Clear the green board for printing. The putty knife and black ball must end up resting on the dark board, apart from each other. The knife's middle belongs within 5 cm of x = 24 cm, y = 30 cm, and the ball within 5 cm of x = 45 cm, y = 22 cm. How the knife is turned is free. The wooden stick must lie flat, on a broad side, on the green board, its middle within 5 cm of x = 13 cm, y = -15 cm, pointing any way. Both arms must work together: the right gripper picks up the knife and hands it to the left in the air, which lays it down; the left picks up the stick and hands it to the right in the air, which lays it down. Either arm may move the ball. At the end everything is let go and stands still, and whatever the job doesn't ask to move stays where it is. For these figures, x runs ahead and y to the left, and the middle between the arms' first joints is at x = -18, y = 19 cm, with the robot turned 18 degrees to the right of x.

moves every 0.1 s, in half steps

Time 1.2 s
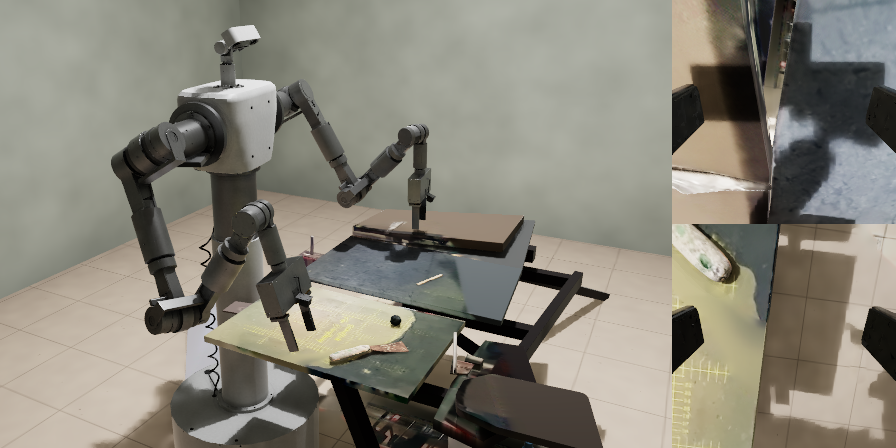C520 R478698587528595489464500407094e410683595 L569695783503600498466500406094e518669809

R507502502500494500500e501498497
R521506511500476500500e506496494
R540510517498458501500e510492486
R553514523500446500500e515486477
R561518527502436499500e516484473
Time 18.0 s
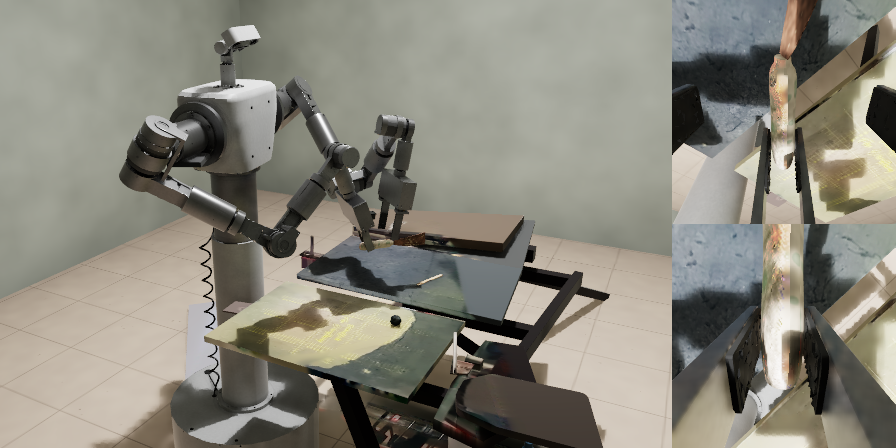C520 R522687706533594511531500405022e457661653 L536679710484598494531499405094e516650762

L494594500e478552533
L495552504e488528519
L499512503
hold
hold
hold
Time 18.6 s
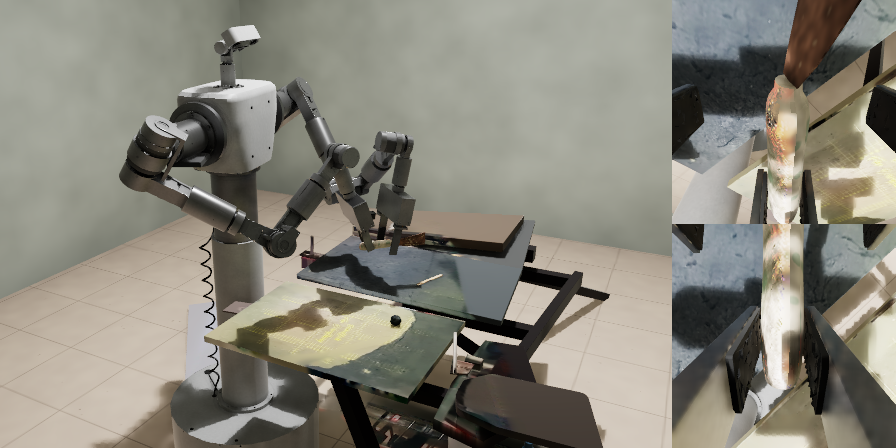C520 R522687706533594511531500405022e457661653 L535689711483598494533500405094e513656766

L500500500500500500460
L500500500500500500460
L500500500500500500460
L500500500500500500460
L500500500500500500460
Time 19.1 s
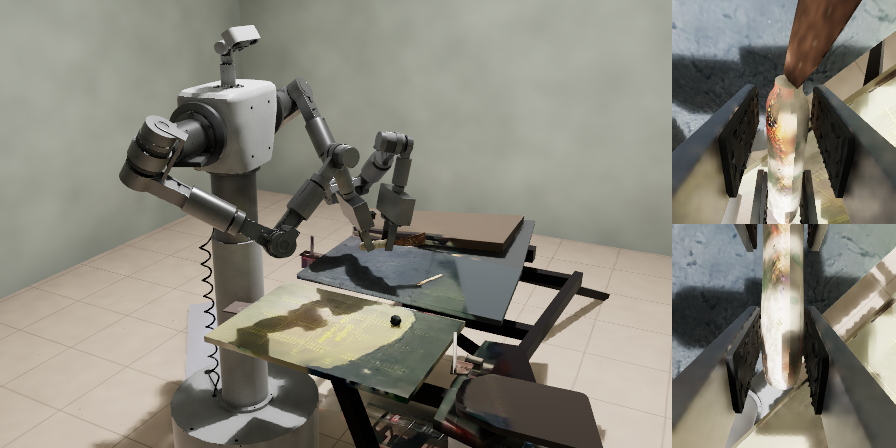C520 R522687706533594511531500405022e457661653 L535689711483598494533500405025e513656766

L500500500500500500472
L500500500500500500481
L500500500500500500481
L500500500500500500481
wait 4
R500500500500500500539
R500500500500500500539
R500500500500500500528
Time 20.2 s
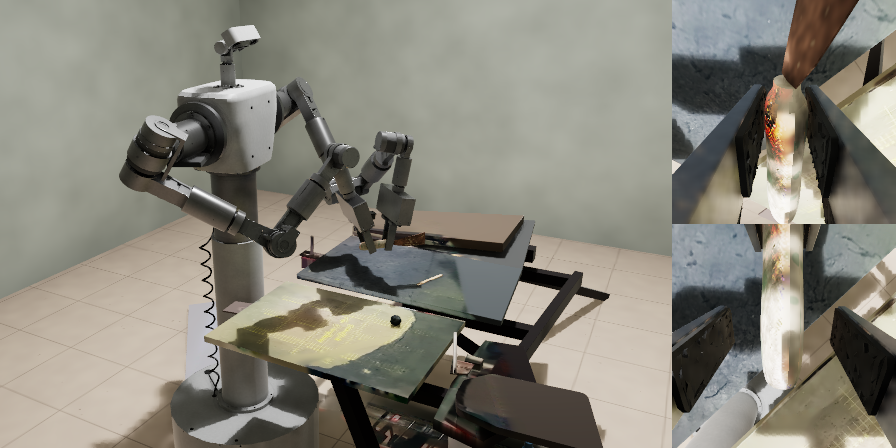C520 R522687706533594511531501405058e457661653 L535689711483598494533500405020e513656766

hold
hold
hold
hold
R500490500501500496534
R498480501502500493534
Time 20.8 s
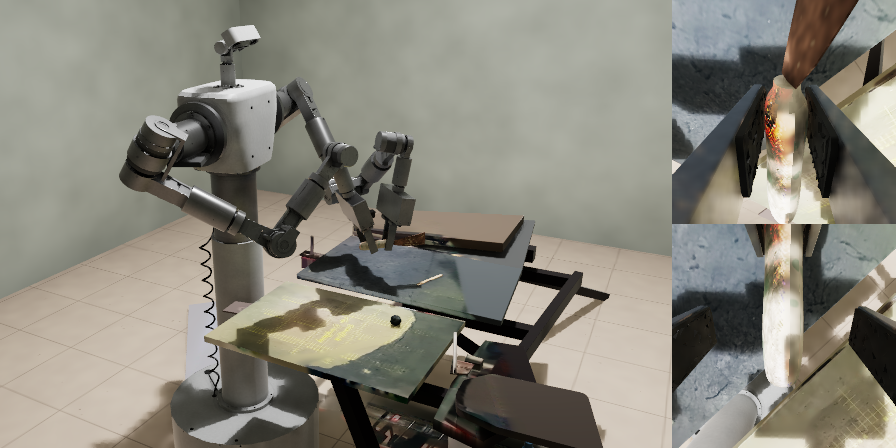C520 R523686706534593512531500405079e457661653 L535689711483598494533500405020e513656766

R497478499504500492516
R499476498503500490500e509498478
R499476498503502490500e512494474
R499476498501500491500
R500476500501500491500
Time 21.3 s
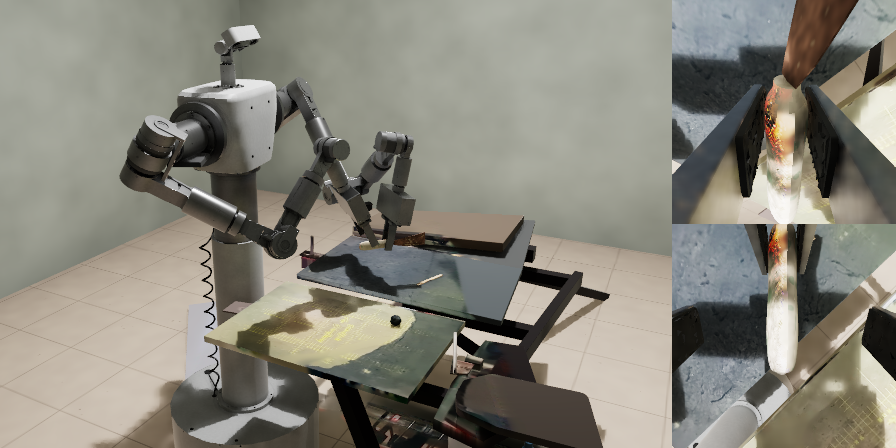C520 R522679706542590514530500405094e458661649 L535689711483598494533500405020e513656766

R500476500503500490500
R499478498504500492500
R499478498504500492500e508496480
R498488501e508496482
hold
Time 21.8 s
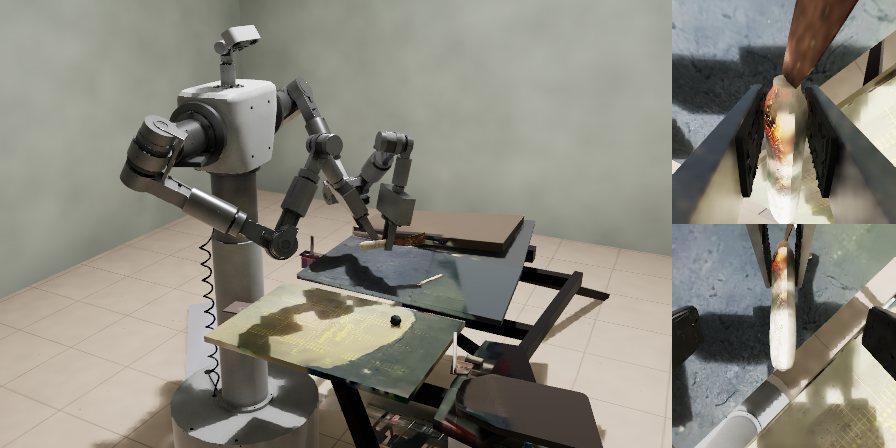C520 R522674706548587516530501405094e459661647 L535689711483598494533500405020e513656766

hold
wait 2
L497512514e496514512
L486542554e482550545
L469574601e462588582
L450590633e442604610
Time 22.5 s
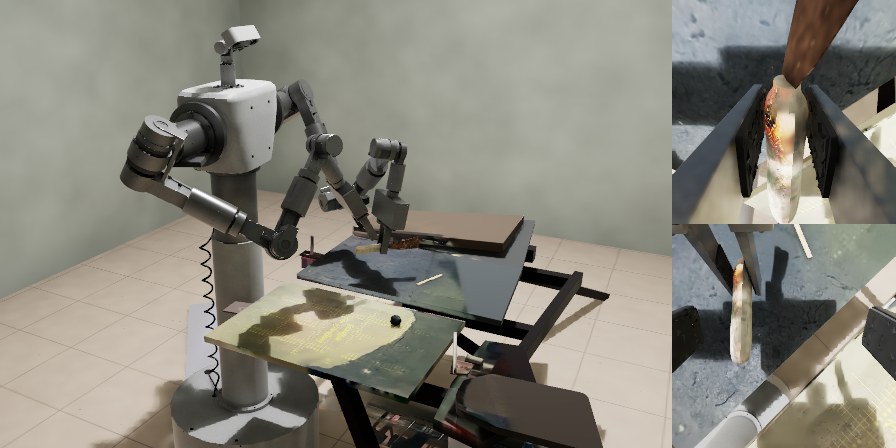C520 R522674706548587516530501405094e459661647 L532696721484598493532499405020e509666775

L436586640e433600620
L435568626e435578607
L453542583e453548570
L481516535e481518528
L496504508
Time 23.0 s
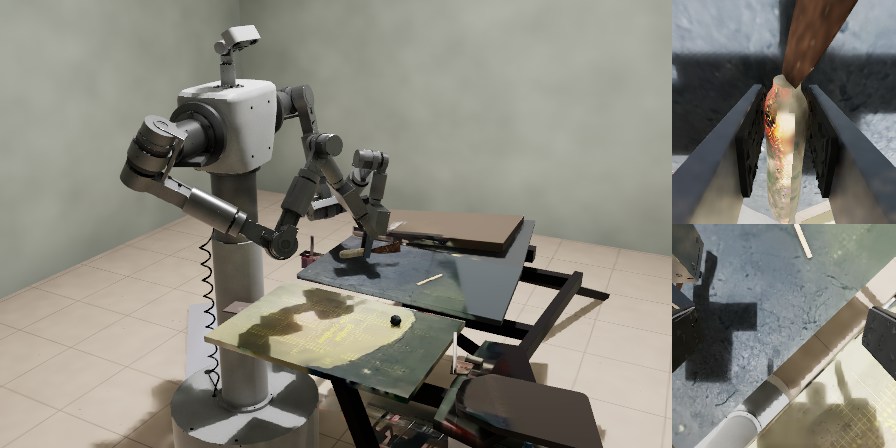C520 R522674706548587516530501405094e459661647 L520710747484598494533500406020e497682796

hold
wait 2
L500508500
L500518500
L498524501
L499526503e505504526
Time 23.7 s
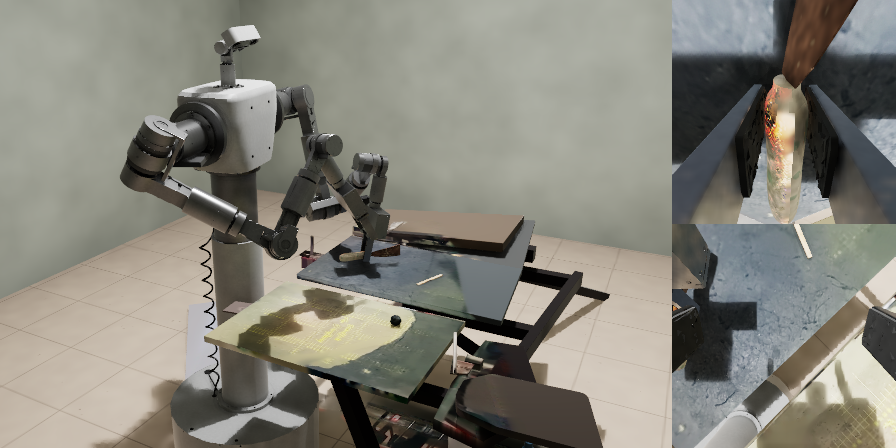C520 R522674706548587516530501405094e459661647 L520713746484598494533499405020e496683798

L498522501e508502527
L501516502
L501514502
L500514500
L500508500500500500536
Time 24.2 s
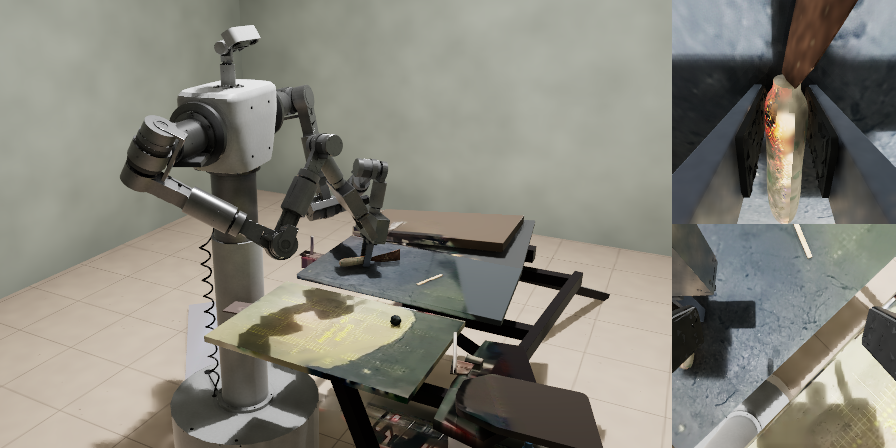C520 R522674706548587516530501405094e459661647 L520718746484598494533499405026e496684802

L500502500500500500536
L499500503502500499524
hold
hold
hold
hold
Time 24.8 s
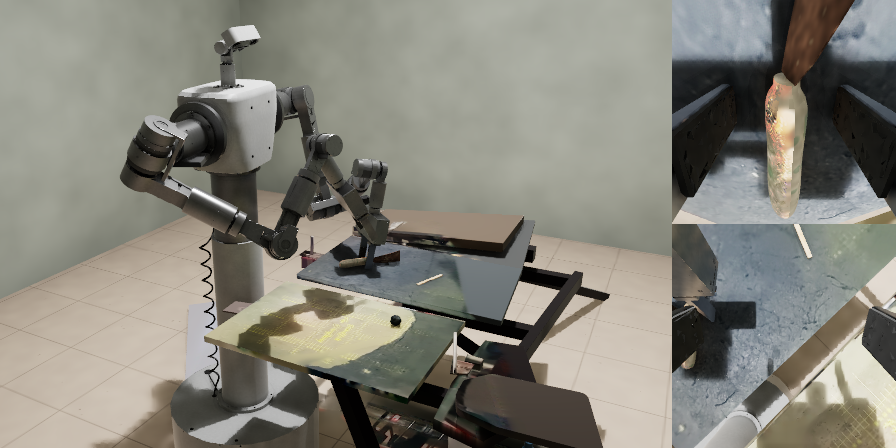C520 R522674706548587516530501405094e459661647 L520718746484599494532499405055e496684802

L500488500500500500539
L500478500500500500539
L499474498500500500521
L501472497
L502472499e521488499
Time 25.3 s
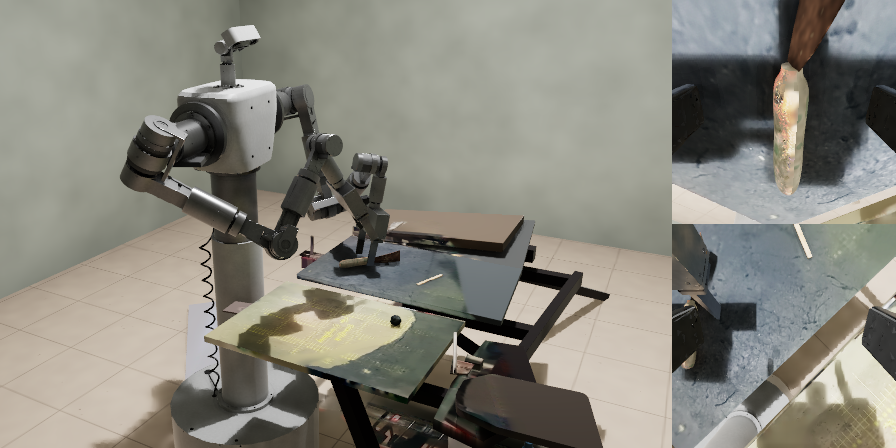C520 R522674706548587516530501405094e459661647 L520713747484599495533500405094e498682800

L502472499e524488502
L502472499
L500472500
L500472500
L500472500e527486503
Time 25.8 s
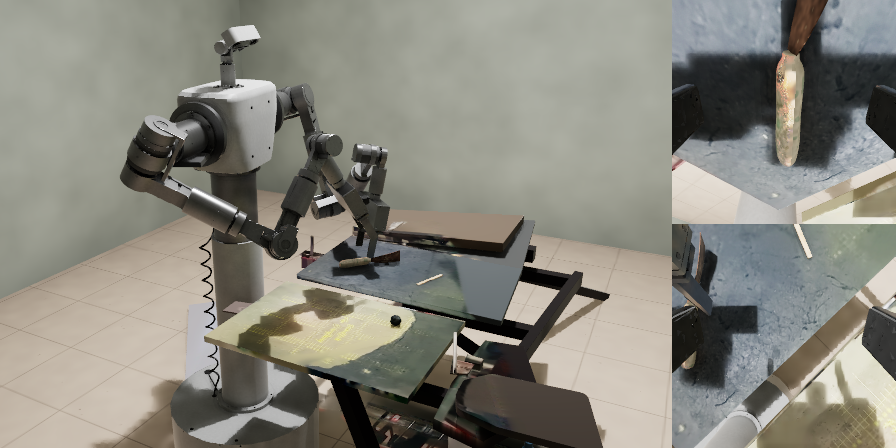C520 R522674706548587516530501405094e459661647 L520705747484599495533500405094e502680798

L501472497e532482507
L503472501
L502472499
L502472499
L500472500e534480511
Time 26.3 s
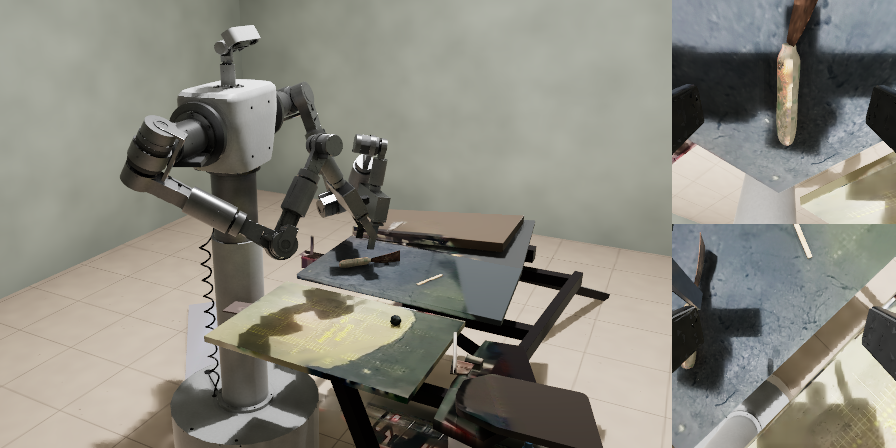C520 R522674706548587516530501405094e459661647 L520699747484599495533501405094e507676796

L499474498e541476519
L503486501
L502494499
hold
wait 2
L505502496e502498499
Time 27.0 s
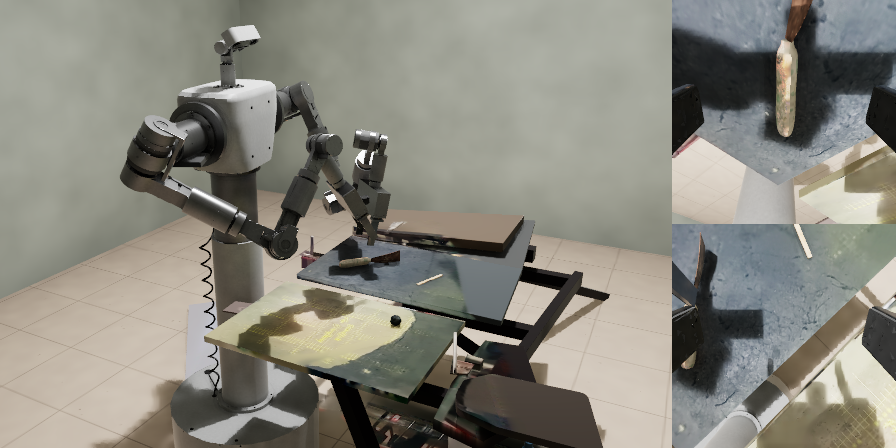C520 R522674706548587516530501405094e459661647 L520696747484599495533500405094e512673798

L517504483500496500500e509492495
L534508464500492500500e517484488
L550510450502488499500e524476478
L566514442502486499500e530468472
L581516436503484497500e533462469
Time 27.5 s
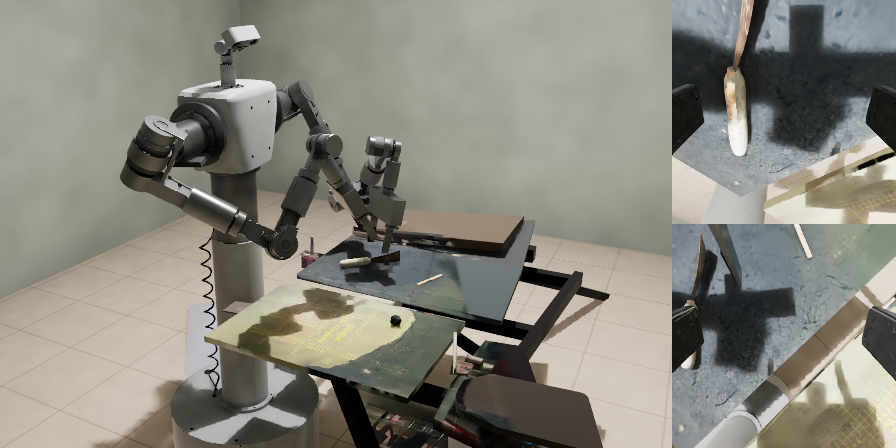C520 R522674706548587516530501405094e459661647 L533699736484599495542502409094e518667794

L592518437504480494500e536456465
L600520440504480492500e536452465
L606522447504482492500e535448466
L606522457503484490500e533448467
L604518469505484490500e529448468
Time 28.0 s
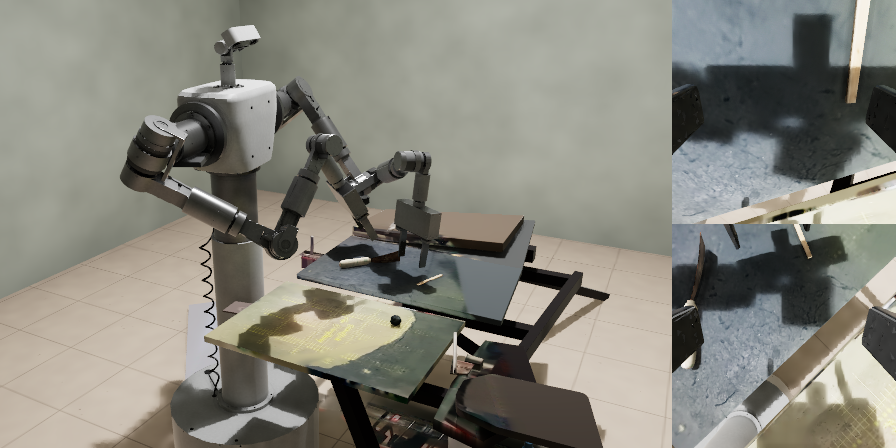C520 R522674706548587516530501405094e459661647 L559705722492600496556502417094e526655785

L597516480505486490500e525450470
L586512486505488490500e523454475
L570510494505490492500e518462479
L552506498504494492500e512472485
L530502500e506484494
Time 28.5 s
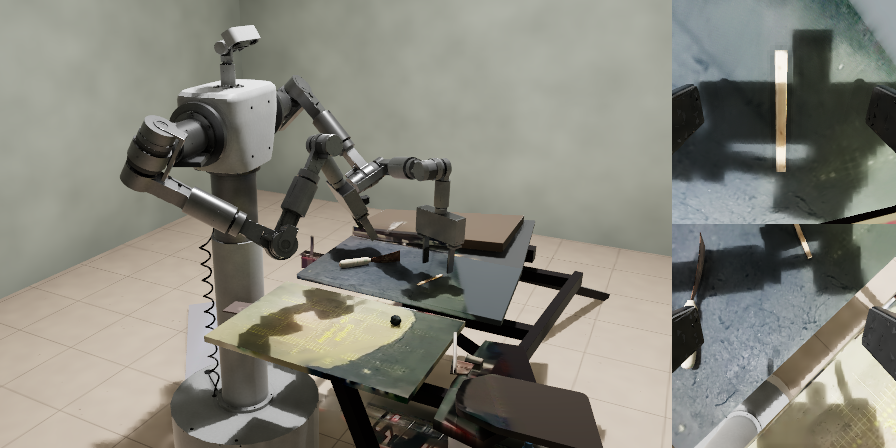C520 R522674706548587516530501405094e459661647 L578708720500600500564500423094e531645780

L511500500e503494497
hold
hold
hold
hold
L499510504500500500460
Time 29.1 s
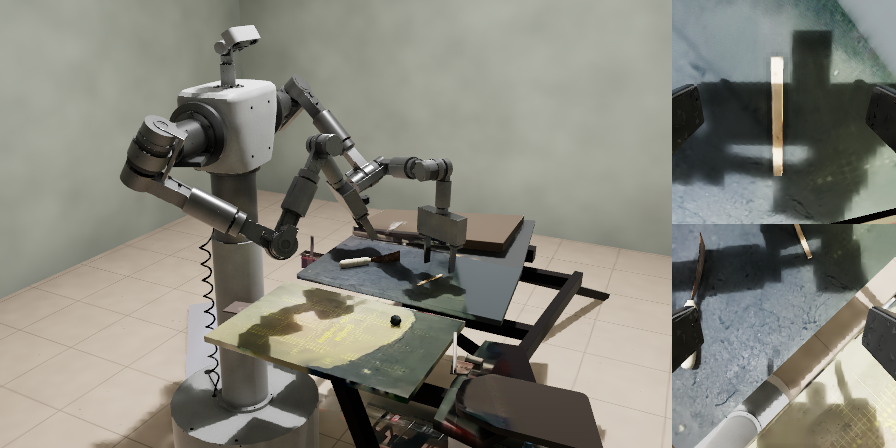C520 R522674706548587516530501405094e459661647 L578709720500600500564500423085e531645780

L500518511500500500460
L500524513500502500464
L500524511500502500481
L500524506500500500492
L499526504e504502511
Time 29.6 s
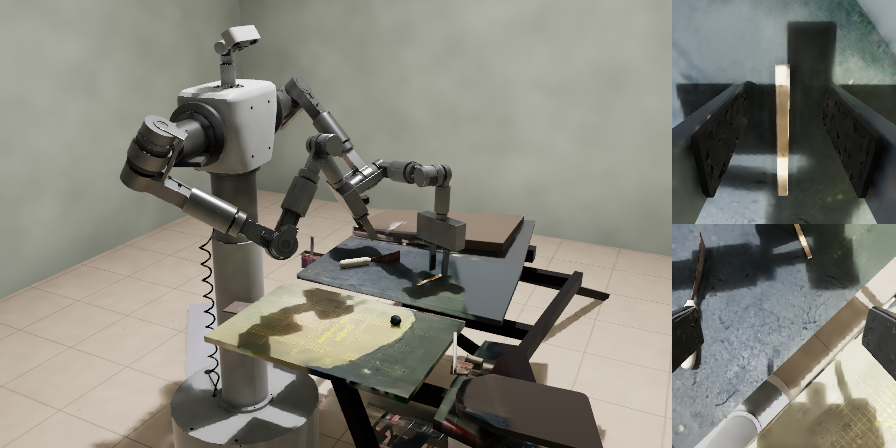C520 R522674706548587516530501405094e459661647 L578714721500600499563499422043e530647781

L499524503e506498511
L501520502
L501516502
L500514500
L500508500500500500460
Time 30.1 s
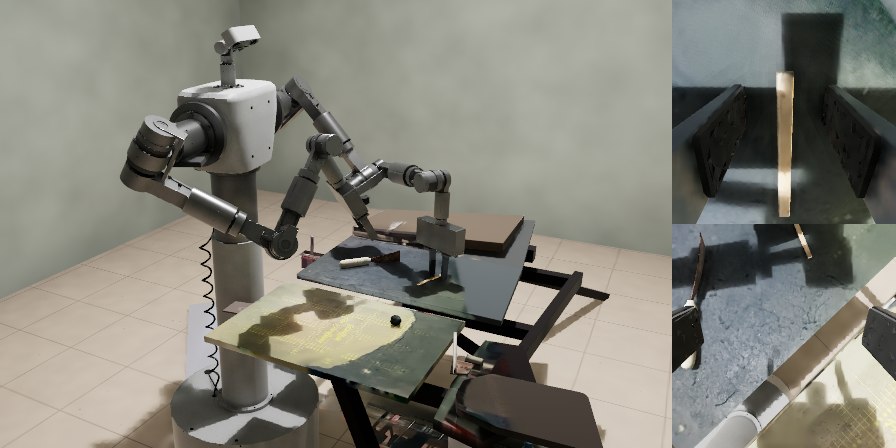C520 R522674706548587516530501405094e459661647 L578718722500600499563499422033e531648783

L500504500500500500460
L497506503500500500478
L500500500500500500494
L500500500500500500494
L500496500500500500494
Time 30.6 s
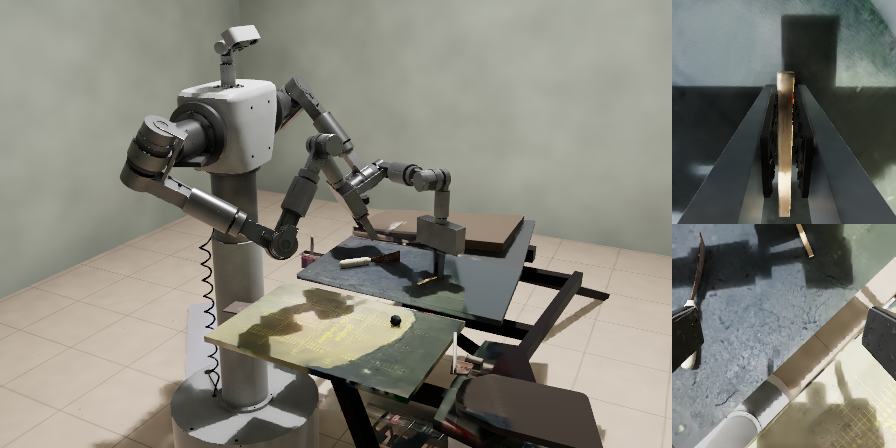C520 R522674706548587516530501405094e459661647 L579717721501600499563499422008e531648783

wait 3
L500490500
L500480500
L502476499
L500478500
L500478500
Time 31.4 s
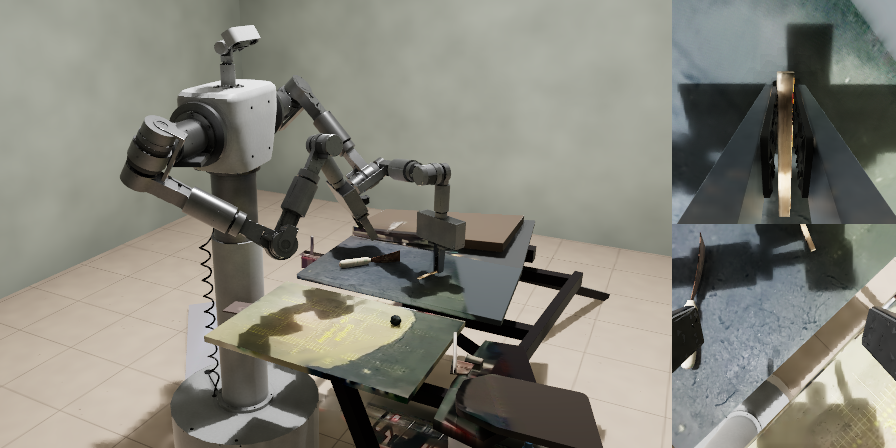C520 R522674706548587516530501405094e459661647 L578712721501600499563499422008e532646783

L500478500
L500478500
L500478500e513486508
L501488502e512488509
L503496501
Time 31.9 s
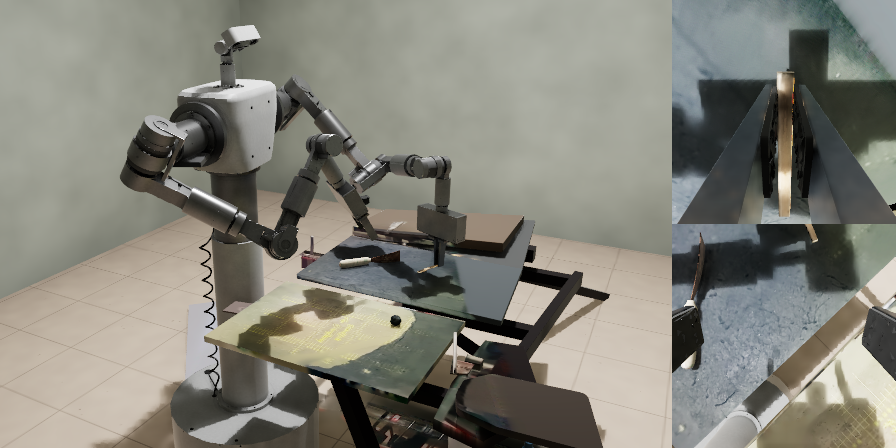C520 R522674706548587516530501405094e459661647 L579707721501600499563499422008e534644784

hold
hold
L490494495500502500494e497502499
L460478478500510500494e495504493
L422458460499518503494e490508484
L390444455499526503494e484510478
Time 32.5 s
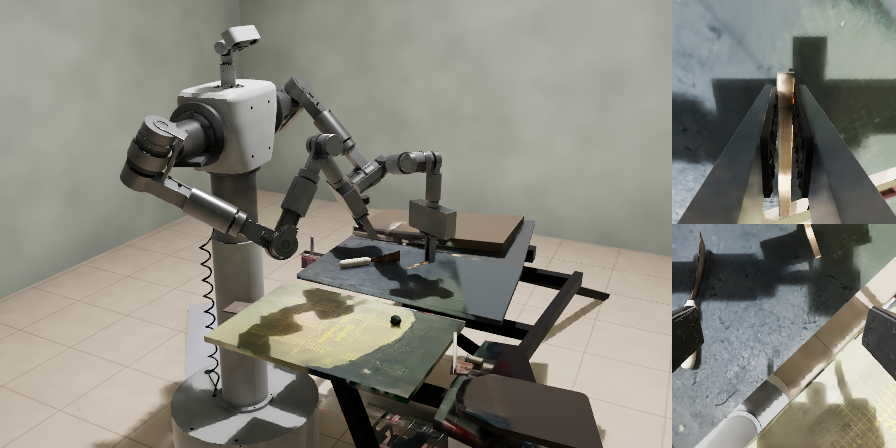C520 R522674706548587516530501405094e459661647 L571702718500600499558499418008e533645783

L375438460501532502494e483512476
L373440474502532499494e482510475
L384446487502530499494e481510477
L408458497502526499494e485508482
L445476501502516499494e491506488
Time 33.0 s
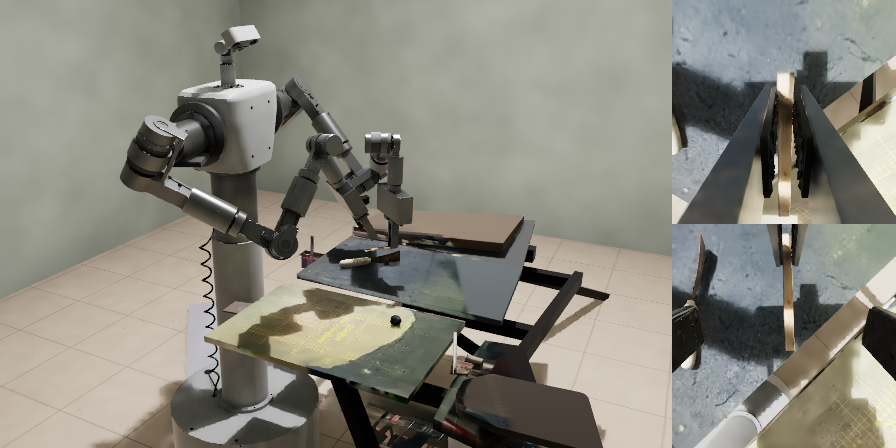C520 R522674706548587516530501405094e459661647 L539687711500600500532500405008e529647777

L479492501e496502495
L496498499
hold
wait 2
R504528499e487516492
R504582501e463544479
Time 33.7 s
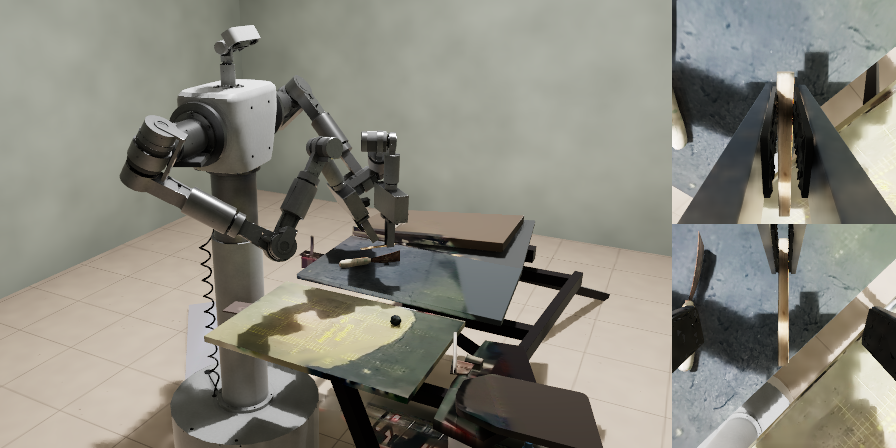C520 R523678706548586516531501405094e457662646 L538687712500600500531500405008e528647776

R501596502500498500500e456550478
R497552499e474526488
R499512498
hold
hold
hold
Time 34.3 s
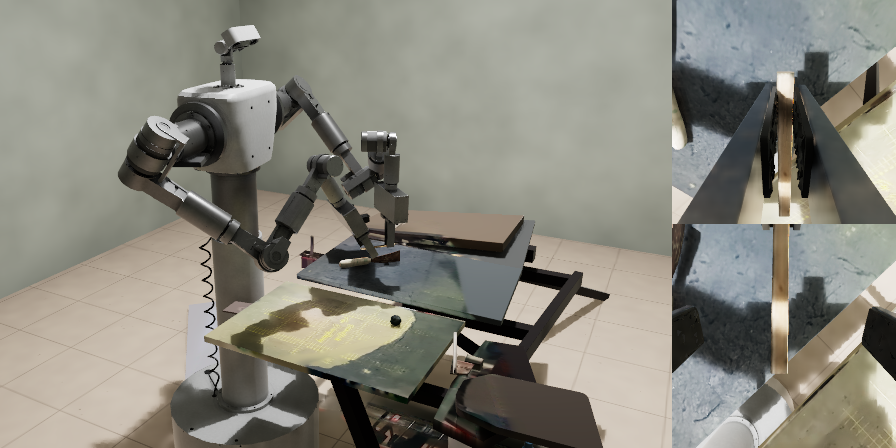C520 R522688706548587516531500405094e452668643 L538687712500600500531500405008e528647776

R500500500500500500460
R500500500500500500460
R500500500500500500460
R500500500500500500460
R500500500500500500460
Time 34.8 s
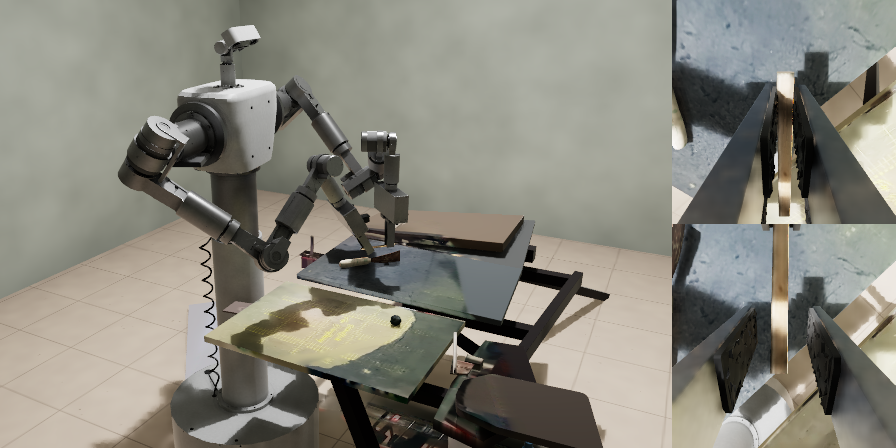C520 R522688706548586516531500405019e452668643 L538687712500600500531500405008e528647776

R500500500500500500472
R501500502500500500490
R500500500500500500494
R500500500500500500494
R500500500500500500494
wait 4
L500500500500500500534
L500500500500500500534
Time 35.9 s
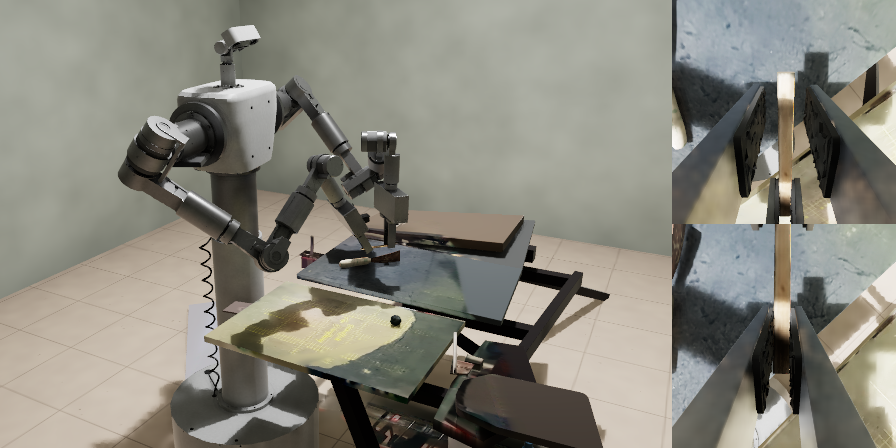C520 R522688706548586516531500405007e452668643 L538687712500600500531500405031e528647776

L500500500500500500519
hold
hold
hold
L503492501500500500540
L507482502500500500540
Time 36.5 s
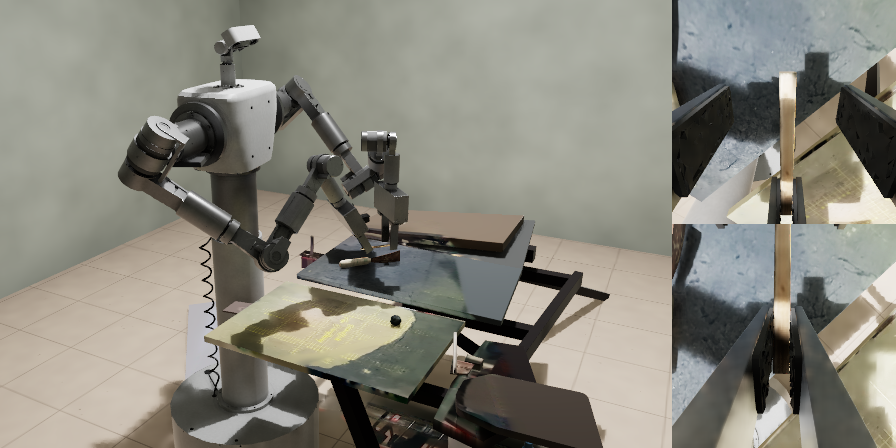C520 R522688706548586516531500405008e452668643 L538686712500600501531501405070e528647776

L507478502499500498535
L507478502497500499514
L507478502
L507478502
L507478502
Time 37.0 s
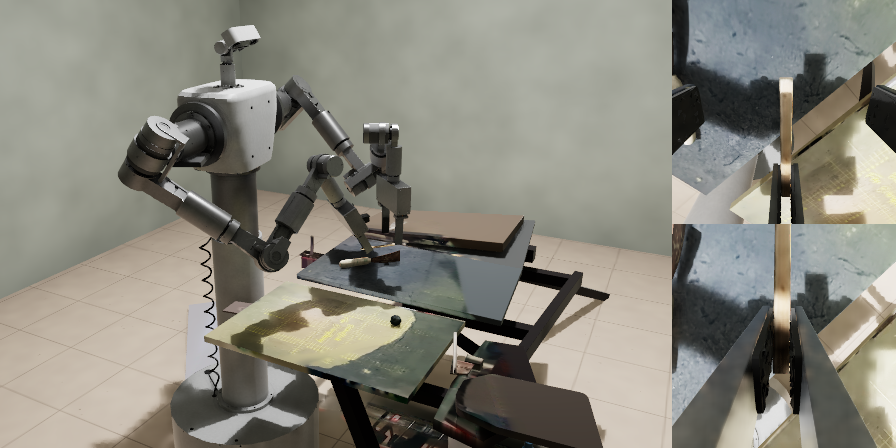C520 R522688706548586516531500405008e452668643 L540680712501600500531500405094e530644776

L508476504e516476503
L507478502e518474504
L510478503
L504488501
hold
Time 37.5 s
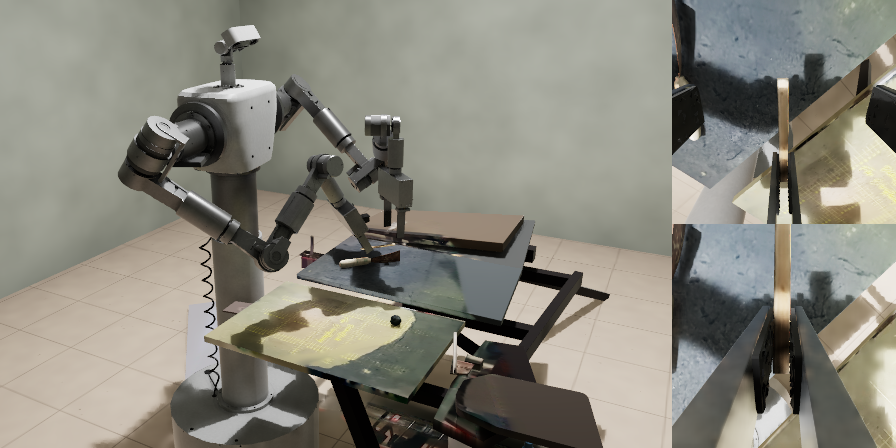C520 R522688706548586516531500405008e452669642 L541675712501600499530499405094e533639776

hold
hold
R497508480501506502493e495506491
R482528428502520506493e475526460
R459554364503540509494e447550425
R432572314503554509494e416564398
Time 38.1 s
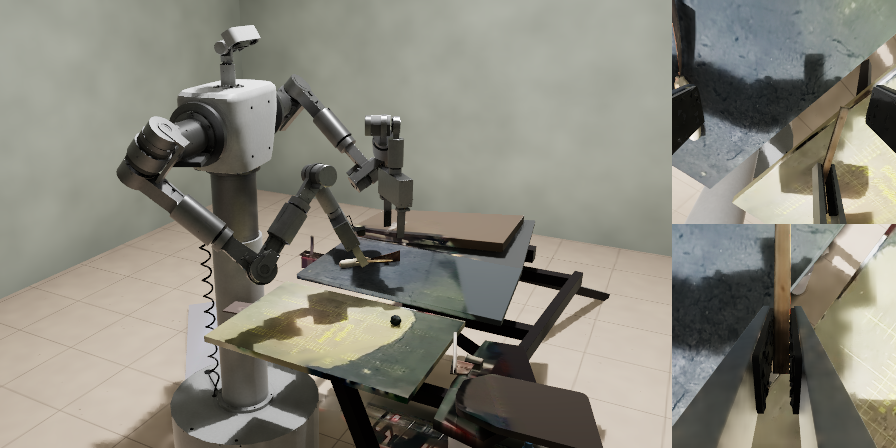C520 R516695686547588508511503401007e444675632 L541675712501600499530499405094e533639776

R402580289502560510494e392568384
R380576288497560510494e377558383
R374560312495554508494e379542395
R388542351493542505494e395526417
R427524410494526502494e432514448
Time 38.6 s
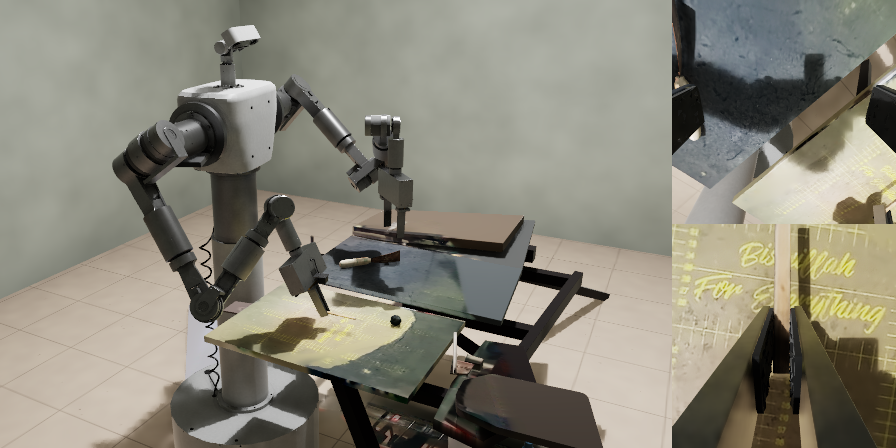C520 R490710642541590487467501406007e418686608 L541675712501600499530499405094e533639776

R470510464498510501494e472504481
R494502494
hold
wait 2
L502504493e499500496
L504518475497506497500e491508493
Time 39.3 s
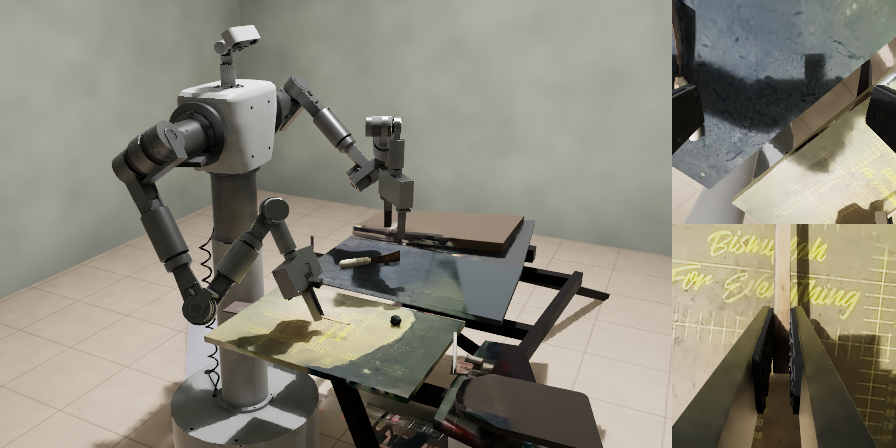C520 R486711638540590484463500407007e415687606 L541676711501600499530499405094e532640775

L506538451493516492500e483518487
L506554430490522489500e474528482
L510564411486528484500e467534478
L512570398484536478500e460538476
L512572392485542471500e452542473
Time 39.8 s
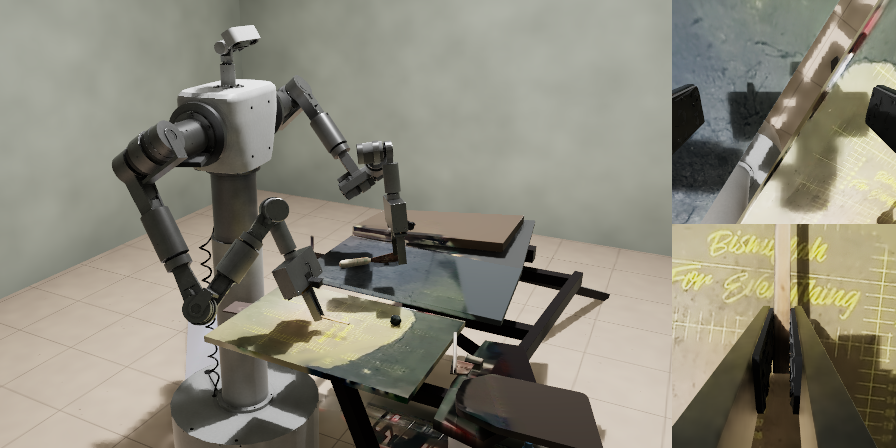C520 R486711638540590484463500407007e415687606 L545692689515598485502485401094e524648770

L510566388488546466500e449540472
L504556383488552462500e447538470
L498544384489554459500e446538473
L488534390493554458500e446534475
L480522397495552457500e449530478
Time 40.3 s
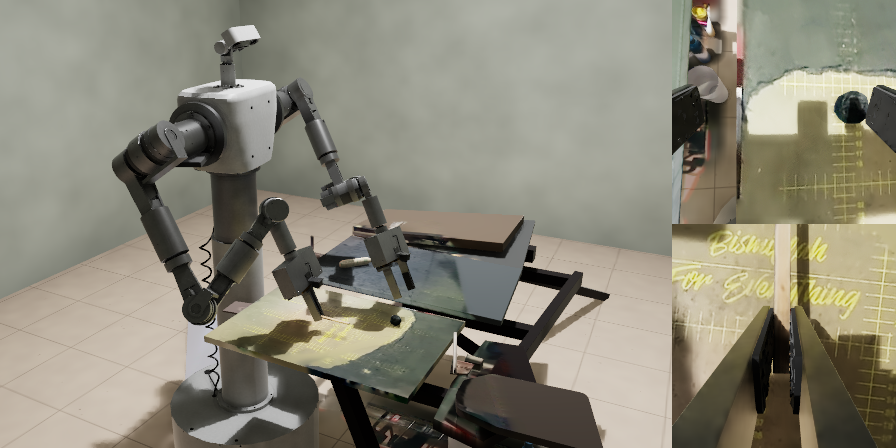C520 R486711638540590484463500407008e415687606 L545704659537586464449487415094e511657763

L473512408495548462500e455524480
L470506424497540467500e460520485
L475502443499530475500e470512488
L483500466499518485500e482506492
L493500488499506496500e493502498
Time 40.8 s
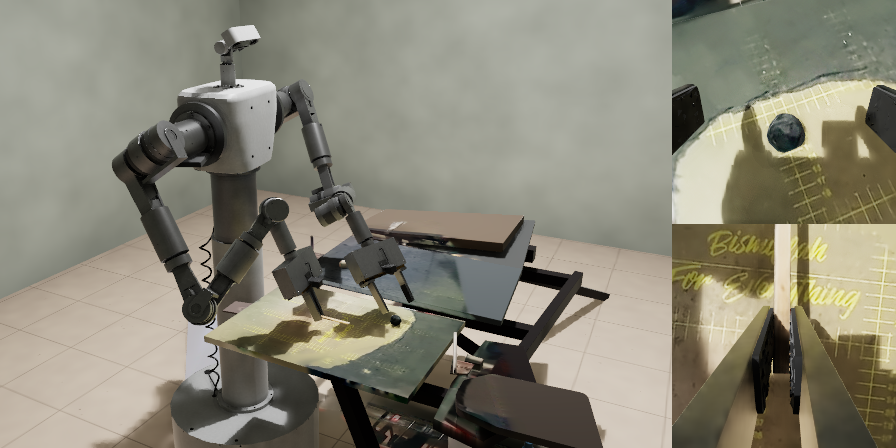C520 R486711638540590484463500407008e415687606 L540705644544575451426500433094e503661760

hold
hold
hold
hold
R499510498 L500510500500500500466
R499520498 L499522498502500499466
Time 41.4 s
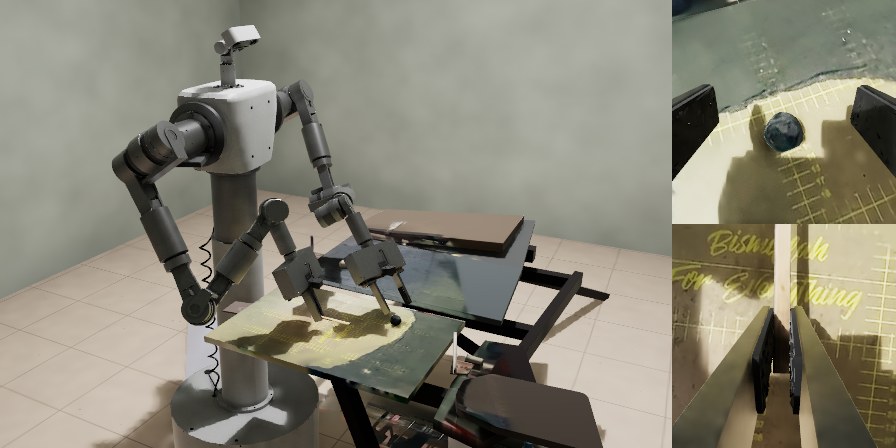C520 R486712638540590484463500407008e414687605 L540706644544575451425500433071e502662760

R499524498 L499528498502500499484e461524497
R497524499 L499526498e452530498
R497520499 L496530499
R499518498 L498528501
R500516500 L500524500
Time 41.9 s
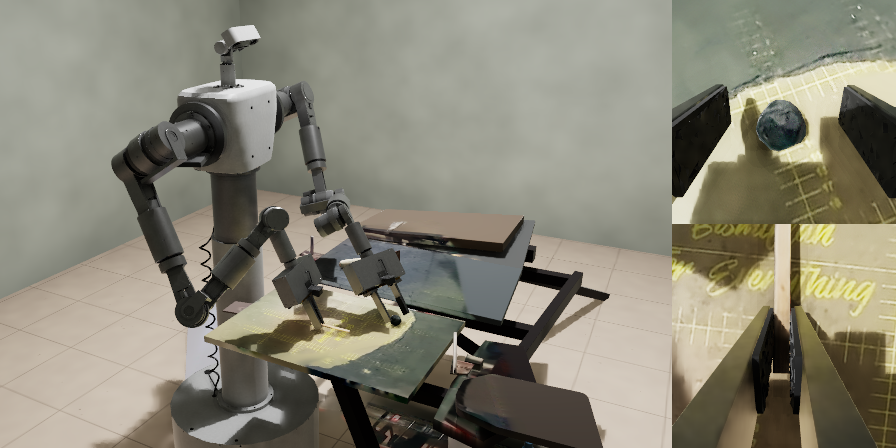C520 R486717638540590484463500407008e410688605 L539713644544575451425501434062e496665759

R500514500 L500522500
R500506500 L500518500e486510503
L500514500e486510503
R500502500500500500528 L498508501498500501460
R500502500500500500528 L498502501498500501460
